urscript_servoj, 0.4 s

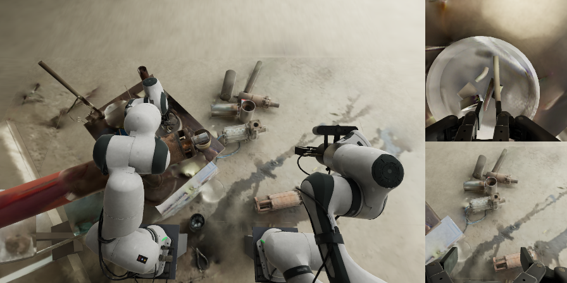R joints -2 -65 -10 -162 -6 127 -7, 351 -368 410, 50 0 -86, -1 -100 -1, 89. L joints -20 41 22 -98 -21 133 -73, 665 301 61, -2 -1 -100, 100 -9 -2, 23. Camera 55 -12 1121, 41 2 -91, 2 -100 -2
servoj([-0.0430, -1.1302, -0.1757, -2.8251, -0.0979, 2.2191, -0.1170]) # right
rq_move(0) # right
servoj([-0.3498, 0.7136, 0.3875, -1.7063, -0.3582, 2.3252, -1.2821]) # left
rq_move(190) # left

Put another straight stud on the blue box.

servoj([-0.3542, 0.7316, 0.3941, -1.7002, -0.3738, 2.3557, -1.3220]) # left
rq_move(192) # left
